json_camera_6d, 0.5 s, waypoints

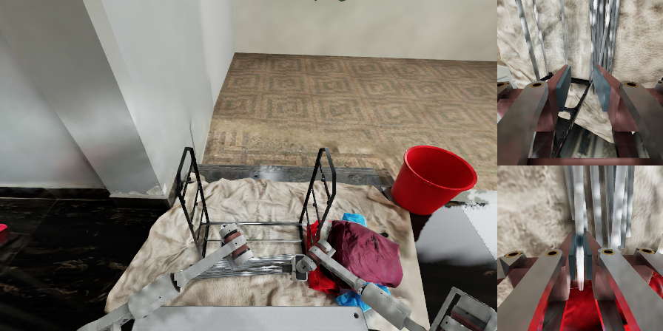R 183 448 999, 0 47 88, 6 -88 47, 8. L -77 297 871, -9 43 90, 0 90 -43, 27. Base. Camera 1051, 0 -71 -71
{"right": {"position": [0.183, 0.448, 0.999], "rotation": [-0.998, -0.053, 0.026, 0.059, -0.879, 0.473], "gripper": 0.008}, "left": {"position": [-0.077, 0.297, 0.871], "rotation": [0.996, 0.034, 0.079, 0.003, 0.902, -0.431], "gripper": 0.027}, "base": [0.000, 0.000, 0.000]}

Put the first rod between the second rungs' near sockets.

{"right": {"position": [0.183, 0.434, 0.960], "rotation": [-0.999, -0.043, -0.002, 0.037, -0.878, 0.477], "gripper": 0.000}, "left": {"position": [-0.078, 0.297, 0.871], "rotation": [0.996, 0.034, 0.079, 0.003, 0.902, -0.431], "gripper": 0.028}, "base": [0.000, 0.000, 0.000]}
